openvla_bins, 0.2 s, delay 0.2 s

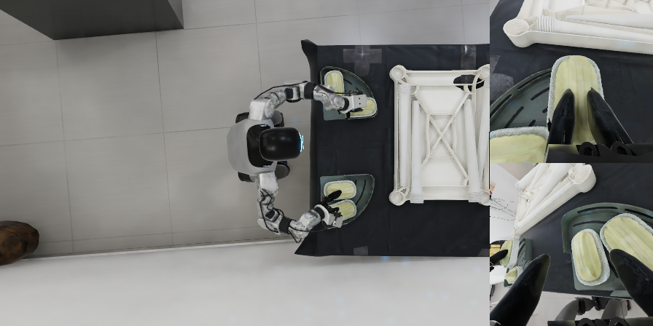R 374 156 1860, 76 -39 53, -1 80 60, 77. L 469 -229 1863, 78 1 63, 5 100 -8, 13. Camera 1987, -4 2 -100

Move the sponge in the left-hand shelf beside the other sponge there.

128 129 128 128 127 128 255 128 128 127 128 128 128 0
